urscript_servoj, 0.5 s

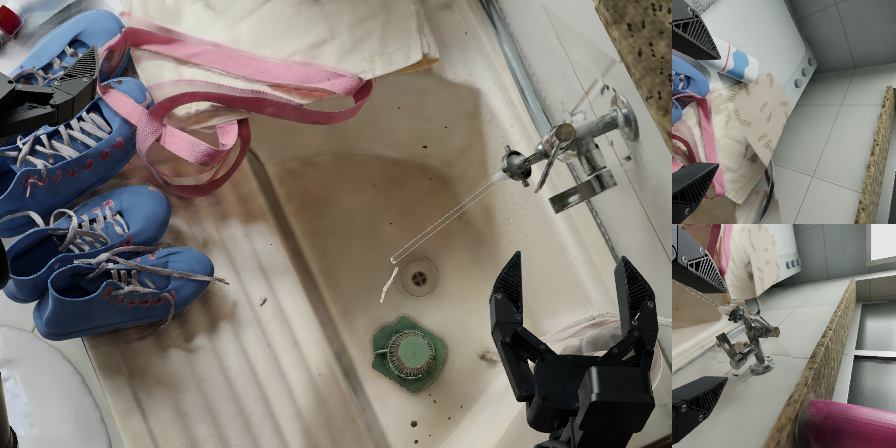R joints 49 -18 11 -151 -7 26 -16, 335 -168 530, 92 9 -38, 9 -100 1, 88. L joints -1 11 17 -135 -28 72 -61, 476 331 545, 77 -24 -60, -29 -96 1, 103. Camera 166 17 1438, 18 3 -98, 15 -99 0
servoj([0.8510, -0.3154, 0.1843, -2.6419, -0.1289, 0.4504, -0.2791]) # right
rq_move(37) # right
servoj([-0.0246, 0.1957, 0.3026, -2.3614, -0.4919, 1.2598, -1.0702]) # left
rq_move(0) # left

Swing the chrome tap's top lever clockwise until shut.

servoj([0.5288, -0.2576, 0.3653, -2.5765, -0.1623, 0.7133, -0.4407]) # right
rq_move(36) # right
